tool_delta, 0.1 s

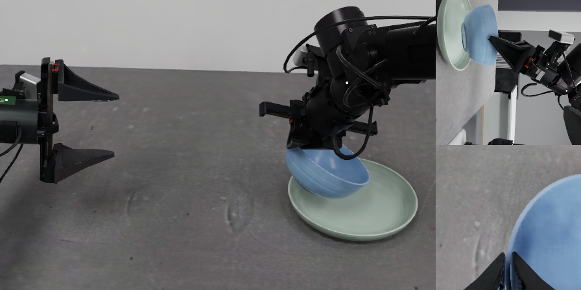R 109 459 685, -35 80 48, 94 32 16, 4. L -146 401 641, 97 17 17, 17 -98 3, 83. Camera 592, 0 56 83, 100 0 0

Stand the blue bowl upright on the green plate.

R495520507481499488496 L501497500501500498501
